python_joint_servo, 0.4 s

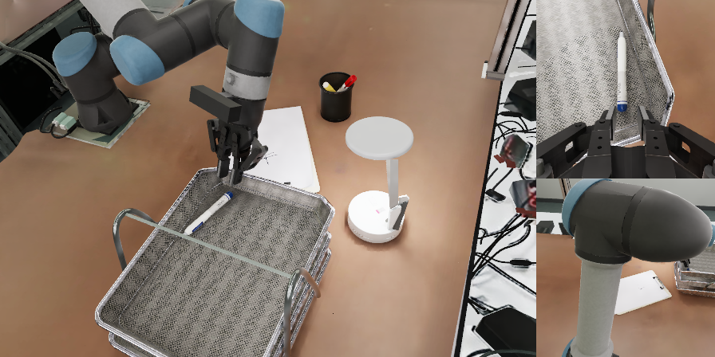R joints -203 -71 97 -118 -116 84, 556 -211 184, -15 -41 -90, -95 31 1, 25. Camera 884 -623 729, -35 57 -74, 91 41 -10
arm.servo_j([-3.550, -1.245, 1.701, -2.059, -2.018, 1.472])
arm.gripper.move(0.025)

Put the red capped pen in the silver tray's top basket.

arm.servo_j([-3.467, -1.272, 1.510, -1.727, -1.836, 1.881])
arm.gripper.move(0.032)
